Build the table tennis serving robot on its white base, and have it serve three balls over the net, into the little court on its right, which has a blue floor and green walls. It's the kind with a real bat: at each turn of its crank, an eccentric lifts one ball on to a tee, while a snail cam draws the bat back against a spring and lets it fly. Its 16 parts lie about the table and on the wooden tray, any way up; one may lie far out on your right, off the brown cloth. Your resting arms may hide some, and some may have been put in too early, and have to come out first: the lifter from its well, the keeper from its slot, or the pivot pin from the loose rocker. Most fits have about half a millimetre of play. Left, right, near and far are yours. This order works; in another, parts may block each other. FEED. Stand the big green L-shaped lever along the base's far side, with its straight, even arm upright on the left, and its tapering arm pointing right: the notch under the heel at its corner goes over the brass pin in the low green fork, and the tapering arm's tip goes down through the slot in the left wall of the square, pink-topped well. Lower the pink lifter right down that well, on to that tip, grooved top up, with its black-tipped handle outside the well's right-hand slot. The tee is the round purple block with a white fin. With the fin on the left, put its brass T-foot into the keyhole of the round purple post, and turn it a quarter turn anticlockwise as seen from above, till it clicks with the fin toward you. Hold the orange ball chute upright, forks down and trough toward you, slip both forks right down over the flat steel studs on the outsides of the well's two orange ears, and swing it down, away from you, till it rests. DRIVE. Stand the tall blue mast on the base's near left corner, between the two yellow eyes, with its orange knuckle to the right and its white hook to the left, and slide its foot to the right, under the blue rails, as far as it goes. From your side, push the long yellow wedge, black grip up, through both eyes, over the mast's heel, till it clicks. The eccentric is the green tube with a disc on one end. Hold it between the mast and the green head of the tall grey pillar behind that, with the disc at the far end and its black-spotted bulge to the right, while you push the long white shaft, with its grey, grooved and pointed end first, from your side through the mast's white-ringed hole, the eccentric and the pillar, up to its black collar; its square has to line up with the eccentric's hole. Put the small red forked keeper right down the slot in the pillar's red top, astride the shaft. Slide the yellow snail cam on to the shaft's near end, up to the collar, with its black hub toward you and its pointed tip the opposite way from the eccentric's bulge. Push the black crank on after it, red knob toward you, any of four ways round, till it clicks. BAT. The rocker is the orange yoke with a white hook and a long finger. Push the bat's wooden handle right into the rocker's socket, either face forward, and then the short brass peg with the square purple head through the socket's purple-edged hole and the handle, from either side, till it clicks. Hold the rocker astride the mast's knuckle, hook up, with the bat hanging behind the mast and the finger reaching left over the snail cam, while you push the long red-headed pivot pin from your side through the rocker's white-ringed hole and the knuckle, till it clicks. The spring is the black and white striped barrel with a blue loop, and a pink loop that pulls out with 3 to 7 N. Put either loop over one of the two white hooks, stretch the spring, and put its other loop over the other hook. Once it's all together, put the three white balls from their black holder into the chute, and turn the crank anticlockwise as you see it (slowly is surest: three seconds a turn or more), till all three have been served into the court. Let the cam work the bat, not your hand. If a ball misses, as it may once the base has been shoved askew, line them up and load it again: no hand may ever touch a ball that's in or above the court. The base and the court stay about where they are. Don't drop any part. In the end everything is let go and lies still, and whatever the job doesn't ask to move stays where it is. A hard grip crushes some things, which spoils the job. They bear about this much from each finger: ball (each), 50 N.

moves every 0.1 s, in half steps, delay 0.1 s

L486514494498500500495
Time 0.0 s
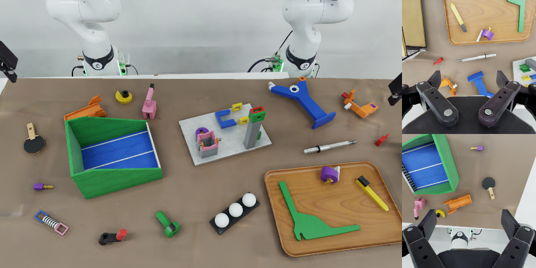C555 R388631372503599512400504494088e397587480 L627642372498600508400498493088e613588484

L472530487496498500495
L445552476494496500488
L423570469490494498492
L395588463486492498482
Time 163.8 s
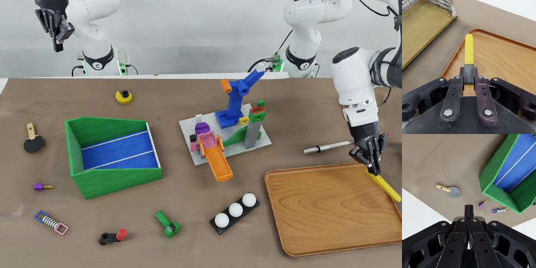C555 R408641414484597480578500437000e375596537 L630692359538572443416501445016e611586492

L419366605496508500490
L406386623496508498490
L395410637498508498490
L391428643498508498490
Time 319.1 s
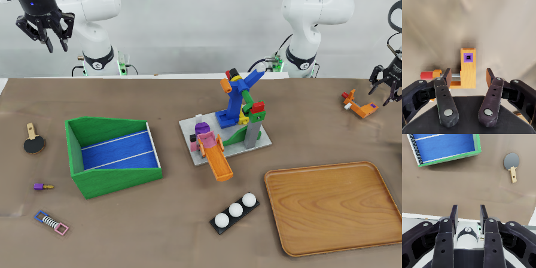C555 R409641413500600500401500487033e390590530 L662709436486599491556501417058e627593541

hold
hold
hold
hold
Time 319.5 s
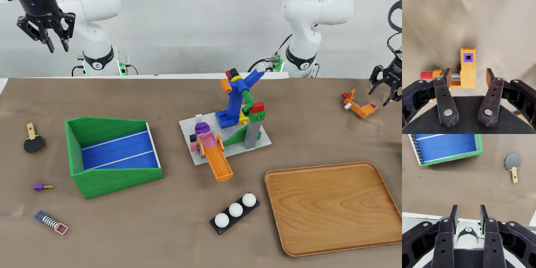C555 R409641413501600500401501487033e389590530 L662709436486599491556501417058e627593541

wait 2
L498514500
L496528498
L492544496
L490560496500498502500
L490566494
L490564492
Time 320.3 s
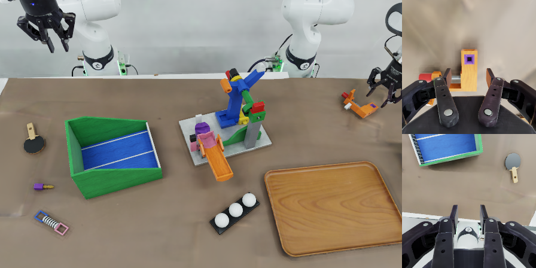C555 R409641413501600500401501487033e389590530 L661713436486599491557501418058e628592539

L494554492
L496544492
L498532494
L498522494
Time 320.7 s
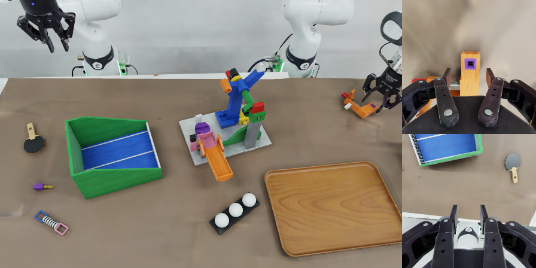C555 R409641413501600500401501487033e389590530 L660719436485599492558502419058e629590533

L498516494
R498504500 L498514494496504500500
R498504500 L498512496496504500500
R498504500 L498512496496504500500
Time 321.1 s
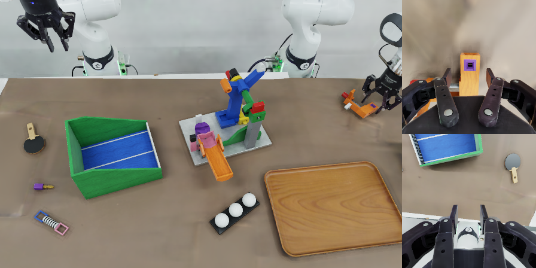C555 R409640413501600499401501487033e389590531 L661720435485599492558502419058e630590531

R498504500 L498512498
R498504500 L498508498
R498504500 L500506498500502500460
L500502498500500500460
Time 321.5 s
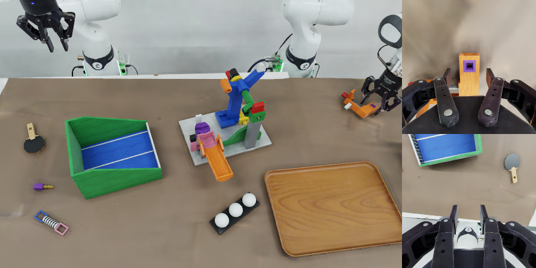C555 R409641414500600500401500487033e389590531 L660721435485598491557501418056e630590531

L502500500500500500460
L502498500500500500460
L502498500500500500469
L502498500500500500469
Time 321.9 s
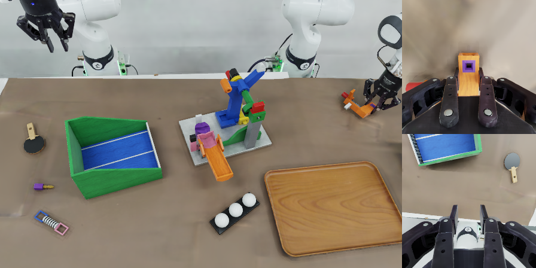C555 R409641414500600500401500487033e389590531 L660722435485598491557501418031e630590530

L502498500500500500469
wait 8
R490516494502498502500 L500476500
R478532487504498504500 L500456500
R461556475508496506500 L498422500
R449576462512492510500 L494394498498502500490
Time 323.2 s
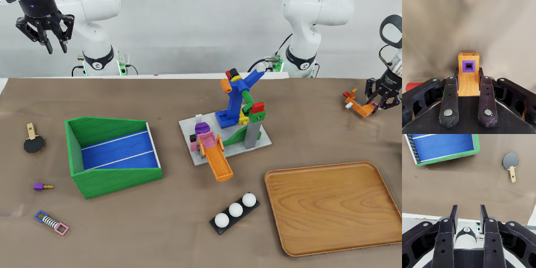C555 R406644413498600500401498487033e389589529 L661719435486599493556502417031e629590532

R432598446520488513506 L499392480494514492490
R420614429525486517506 L505400466492528486490
R411626417533482517508 L508406446493548476490
R403632411537480517500 L510410432497564466490
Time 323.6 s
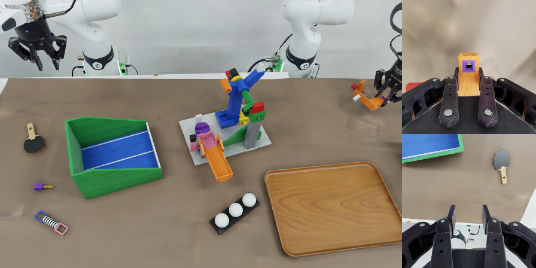C555 R396658407490599508402492483039e390587520 L662705430489599491545497411031e628592537

R399636411542478515505 L503404414499576460490
R397634409544478513500 L495396404499582456490
R397634415546476510500 L483394399501584456490e501488462
R399638421548476508500 L475396397501586456490e498484454
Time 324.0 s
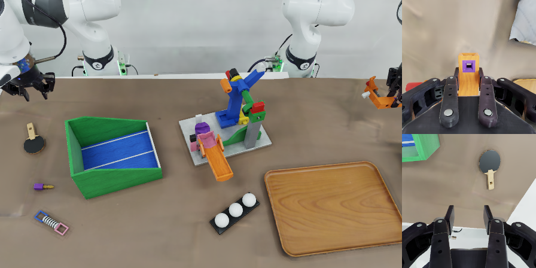C555 R382679398482595525405489472044e395585498 L660690415502599489505489401031e630591534

R406636441546476504500 L461400399503586456490
R413636457544478499500 L449406396505586456490
R429622480536482497500 L431408398505586456490
R442608496528484495500 L419410399505588458490
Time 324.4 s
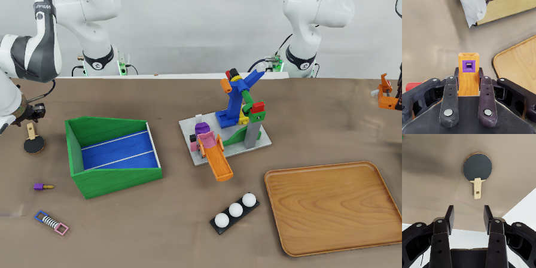C555 R370699393477588542408495461044e398588475 L650675399514598484458491410031e630589528

R458588509518488495500 L403414407505588460490
R469570515512492494500 L393416412505588460490
R480544511506494494500 L378422422505588462490
R486528508504496496500 L370426428505588464490
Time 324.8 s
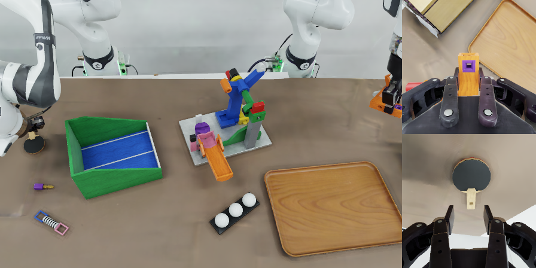C555 R365710395477585547409498458044e399592466 L631663385518596477421501439031e629588520

R488516504504496496500 L360432439505588466490
R488512500504496496500 L352438447503588470490
R490512500504496496500 L343446461503588474490e467490459
R490512500504496496500 L337452471505588476490e463490463
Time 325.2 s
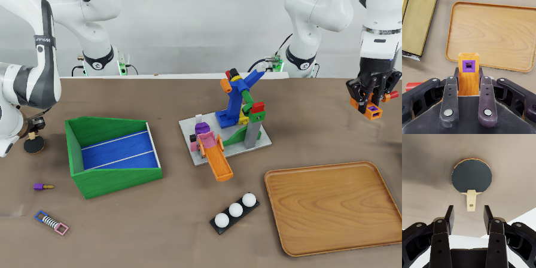C555 R365710396477585547409499458044e399592466 L606654377517594469402513483031e627586514

R490512500504496496500 L330462486505586480490
R494510498 L326468494507586484490
R498508496 L322476508506586488490
R500506496 L321478518506586492490
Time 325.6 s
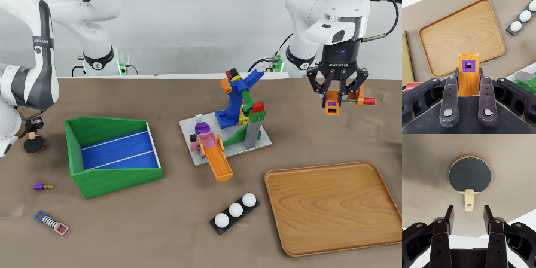C555 R363712396477585548410501456044e399592465 L578649377509594466407520530031e623585509

R502502494 L325484532504586496490
R502498494 L325486540504586498490
R502496494 L328492552502586504490
R502496496 L330494560502584508490
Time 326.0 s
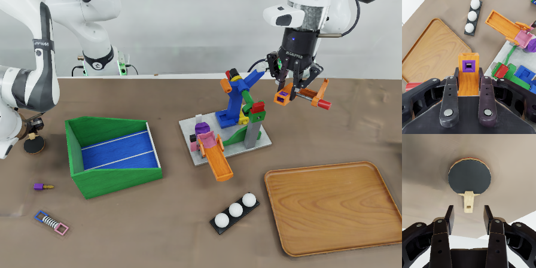C555 R363712396477585548410500456044e399593465 L550647384493595469431517570031e621585505

L334498571500584514490
L337502577499584518490
R502500502 L345504587497582526490
R504500504 L351508595499582532490e500500490
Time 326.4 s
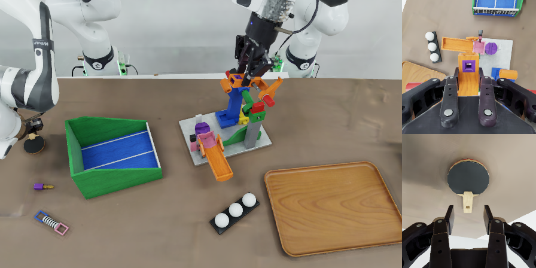C555 R363712395477585547410500456044e399593465 L523646396471593479468511594031e619585503

R504500502 L363510602497576542490e514502492
R504498502 L375512602496572550490
R502498502 L401514589494556560490
L425514582494544568490
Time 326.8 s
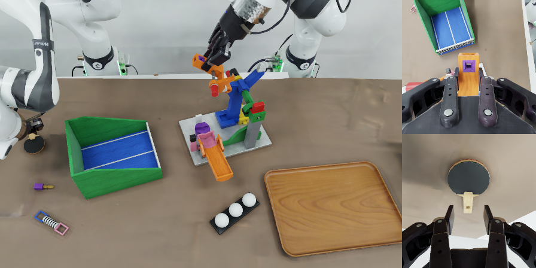C555 R363712395477585547410500456044e399593464 L500647411443582496505509600031e620585500

L470520559496522568490
L504524546498506566490
L533526531502492556490
L545528527504486546490
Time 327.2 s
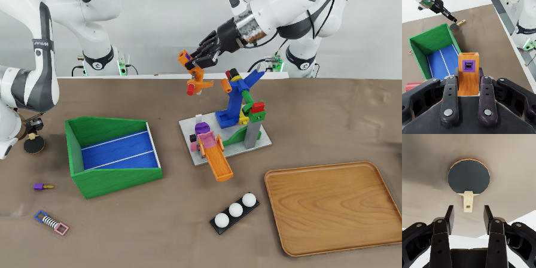C555 R363712395477585548410500456044e399593464 L495651413422562498509514599031e625587496

L537514531505490532490
L523498533503498520490
L509484530502502512490e548518494
L503480524502502510490
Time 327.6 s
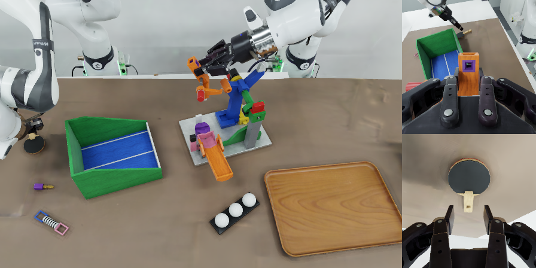C555 R364712395477585548410501456044e399593464 L500656414414551495502513599031e636590492

L499482520500502508490
L499486520500502506490
L501486518
L502488514
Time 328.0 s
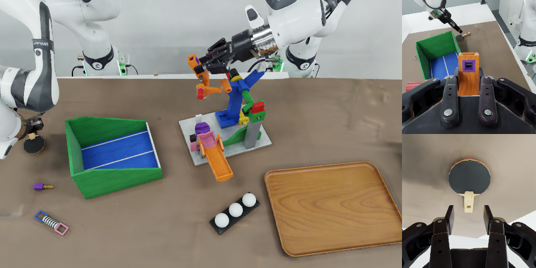C555 R364712395477585548410501456044e399593464 L499654416413549495502513599031e638591492

L504492510
L502496504
hold
hold
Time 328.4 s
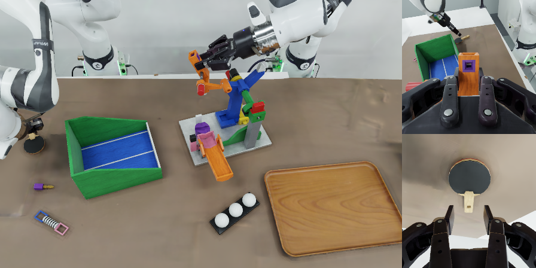C555 R364712395477585548410501456044e399593464 L500653417412547496502513599031e640592492

L498504496
L498504496
L498504496
L498504496
L498504496
L498504496
L498504496
L498504496
L498504496
L498504496
L498504496
L498502496
hold
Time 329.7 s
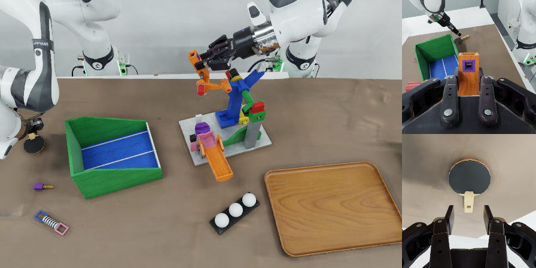C555 R364712395477585548410501456044e399593464 L500653417412548496502513599031e640592492

hold
L500498496
hold
hold
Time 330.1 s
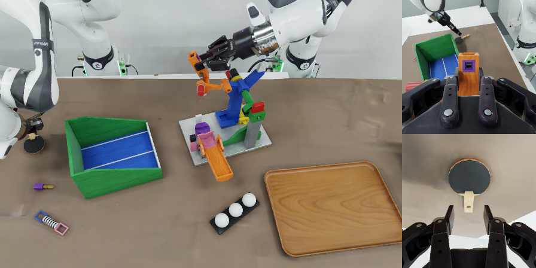C555 R364712395477585548410501456044e399593464 L500653417412548495502513599031e640591492

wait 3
R498512508
R496524514
R491538522
R489552530
R487554528
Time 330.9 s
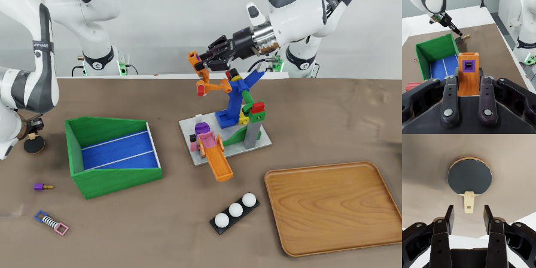C555 R363715397478584549410501457044e399593464 L500653417412548495502513599031e639591492

R489552528
R491542522
R491534518496498502500
R494522510494498504500
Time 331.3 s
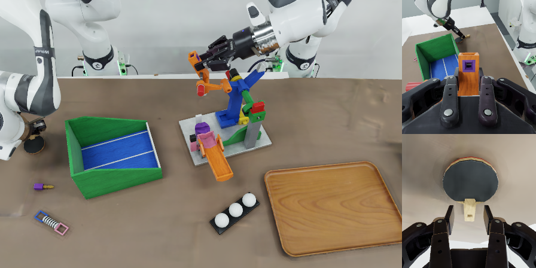C555 R362721401479584550410502457044e398594463 L500653417412548495502513599031e639591492

R496514506494498504500
R496510504496498504500
R496508504496498504500
R496508504496498504500
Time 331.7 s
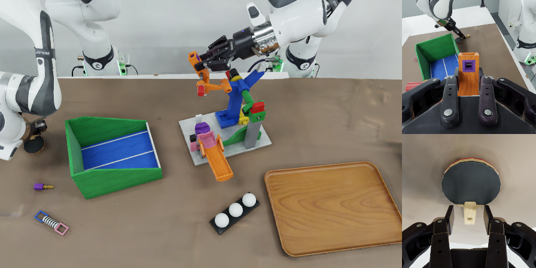C555 R361722401479584549410502457044e398594462 L500653416412548495502513599031e639591492

R496506504
R496502506
R494498504
R496494502498498504460
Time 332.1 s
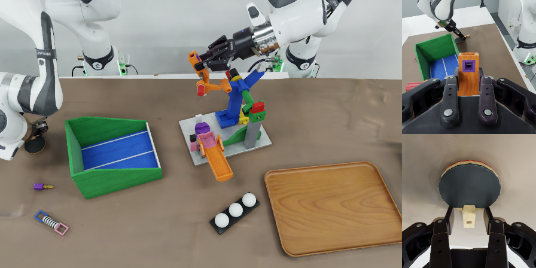C555 R361723401478585548410501456044e398594462 L500653417412548495502513599031e639591492

R498492502498500502460
R500492502498500500460
R502492502498500500473
R502494502500500500482
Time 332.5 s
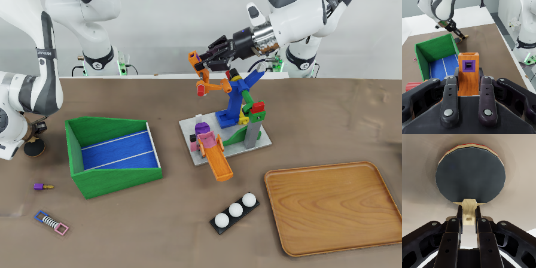C555 R361723401477585547410500456018e398593463 L500653417412548495502513599031e640591492

R502496502500500500483
R502500500500500500482
hold
hold
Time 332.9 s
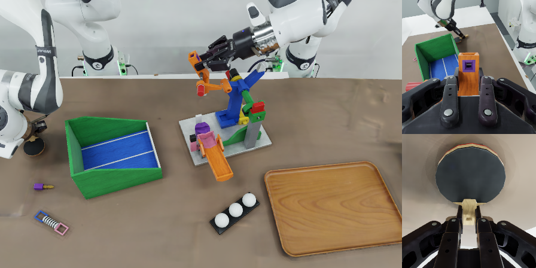C555 R361722402477585547410500456018e398593464 L500653417412548495502513599031e640591492

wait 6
R500480500 L512490508498496500490
R500458500 L524482515494492502490
R500428500 L543468531490482502490
R502400502 L560458550486474506490
R514396504498494486490 L572450562484472507490
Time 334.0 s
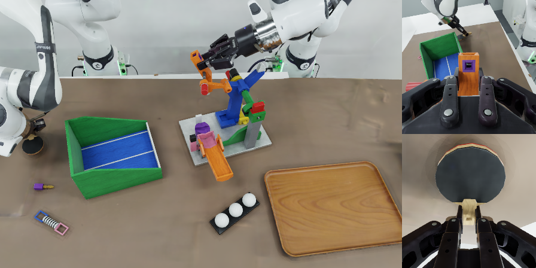C555 R361717402476585547410499456018e397591468 L503651417414549487495517598031e642592498

R526404505495486472490 L580448569482474509490
R562404516492476452490 L578456565486478510490
R595400525488470436490 L570464556488482510490
R629394536484466425490 L551478542492488508490
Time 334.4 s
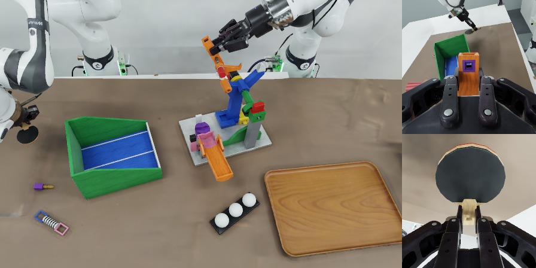C555 R366702401485590542415510448018e396587479 L511644424415545473483524596031e650595509

R649386543480464423490 L533490527494494504490
R661384547479462423490 L521498517
R667384547476462425490 L514502510
R671388548474462427490 L510502510
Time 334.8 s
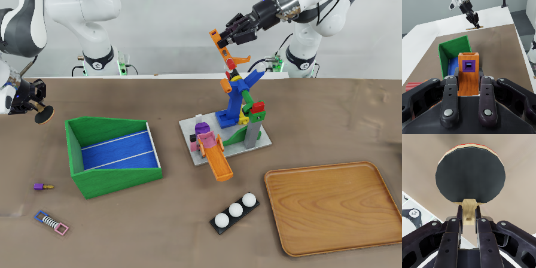C555 R383688405508594533430529434018e394584495 L514642426415544471481526595031e655598514

R671392546474462429490 L510500510
R671392546474462431490 L510500510
R671392544472464431490 L508498508
R671392544472464431490 L506496506
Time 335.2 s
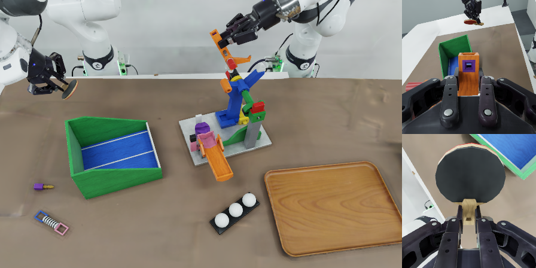C555 R409670412534591524457538418018e390585512 L515643427415544470480526594031e655598515

R669390544470464431490 L504498502
R669390546470466433490
R667388545470466433490 Le490494510
R667388545468468431490 Le488492510
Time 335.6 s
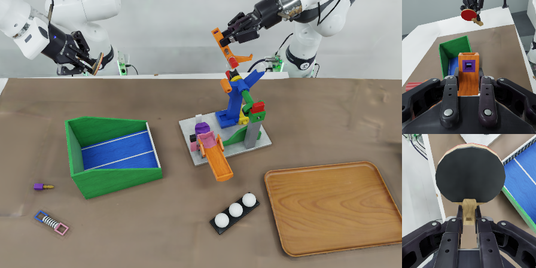C555 R430657416553582520479536409018e386587521 L516642428415543470480526594031e657599516

R667388541466470431490
R665390537464474431490e459522537 L496502498
R665390537464476431490e461520527 L494504500
R665392537464478431490 L494502498
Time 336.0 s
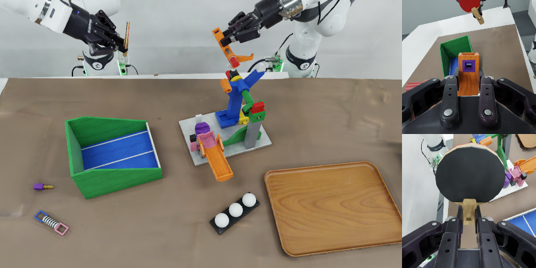C555 R454643422573566519503525403018e381590526 L516642428415543469479526594031e656599517

R663394535464480431490 L494502496
R663396535464482431490 L494500494
R661398533464486429490 L494498494
R649410529466488429490 L494498494
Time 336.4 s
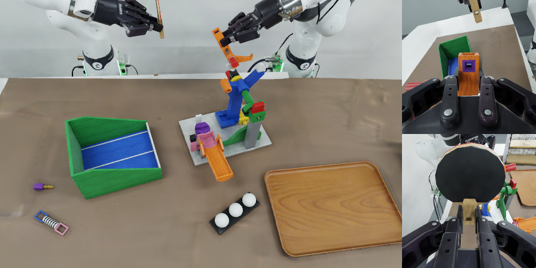C555 R479629428588543518518504402018e376591527 L516643429415543470480526594031e656599517

R635420524466492431490 L496500494
R604448511472494439490 L498502496
R578472499478498449490
R559502482487500466490
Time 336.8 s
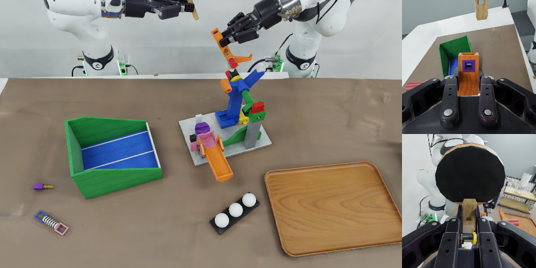C555 R500620435597515520523480405018e374591522 L516643428415543470480526594031e655598517

R547520472493504476490
R533512469497504484490 Le496498510
R523500471498504486490 Le496498510
R517486473498504488490
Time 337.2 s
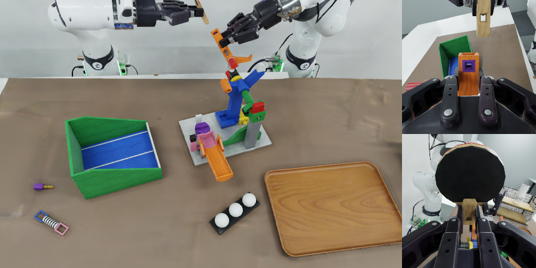C555 R504625434597511520522477405018e375589518 L516643428415543470480526594031e655598517

R513476474498504488490
R513474476498504488490
R513474476498504488490
R513478478498504490490
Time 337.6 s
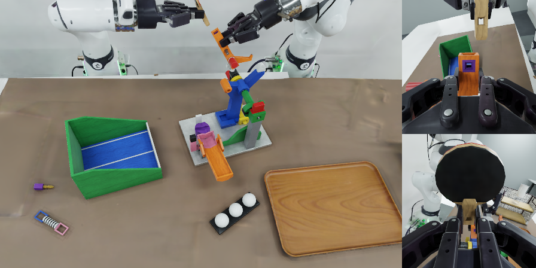C555 R504624434598509519521476405018e376589517 L516643428415543470480527594031e654598518

R511488482500502494490
R510496488
R506500492
R502500498
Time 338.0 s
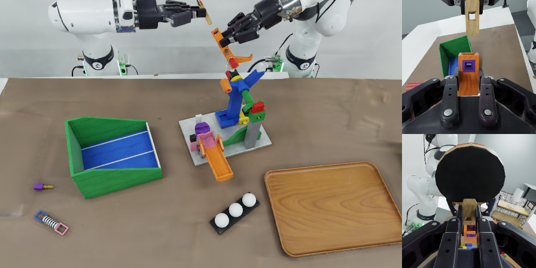C555 R505622431598506519520475405018e376588516 L516643428415543470480526594031e654598518

hold
R498498504
R498498504
R498498504
R498498504
R498498504
R498498504
R498498504
R498498504
R498498504
R498498504
R498498504
R498498504
R498498504
R500504500500500496490
R504508498
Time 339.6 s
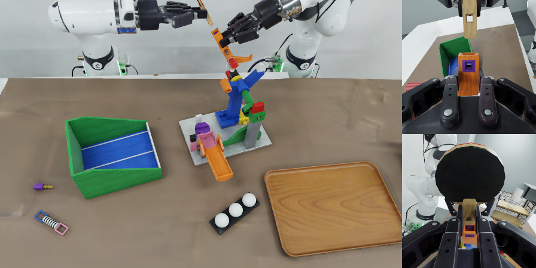C555 R506622431598506518519475405018e377588515 L516643428415543470480526594031e654598518

R506516496500500496490
R506518498
R508522496500498496490
R510524494
